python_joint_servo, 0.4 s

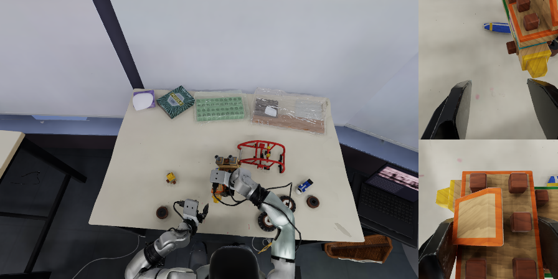R joints -105 -27 80 30 51 55 54, 335 15 126, 6 34 -94, 99 -16 0, 63. L joints -9 61 -11 -50 -93 33 45, 264 105 107, 78 -35 -52, -27 -94 22, 50. Camera 71 60 1021, 48 2 -88, 4 -100 0
right.servo_j([-1.836, -0.477, 1.403, 0.516, 0.888, 0.963, 0.944])
right.gripper.move(0.063)
left.servo_j([-0.155, 1.067, -0.192, -0.867, -1.629, 0.568, 0.779])
left.gripper.move(0.050)

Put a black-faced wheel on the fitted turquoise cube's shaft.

right.servo_j([-1.836, -0.477, 1.402, 0.516, 0.888, 0.963, 0.944])
right.gripper.move(0.050)
left.servo_j([0.294, 1.540, 0.411, -0.604, -1.538, 0.830, 0.016])
